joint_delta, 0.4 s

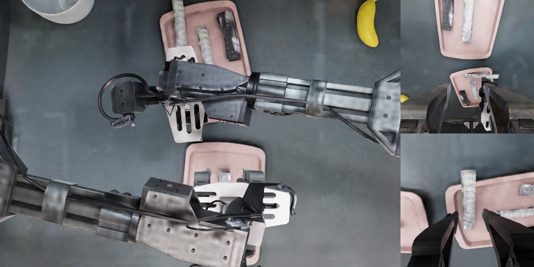R joints -9 36 -20 -1 73 -15, 89 29 47, 0 -1 -100, 100 9 0, 30. L joints -11 33 -35 16 96 78, -38 -29 176, 27 1 -96, -1 100 1, 46. Camera -8 -11 854, 5 3 -100, 2 -100 -3

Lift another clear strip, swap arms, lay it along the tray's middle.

R499513503500485499499 L500500500501500500500
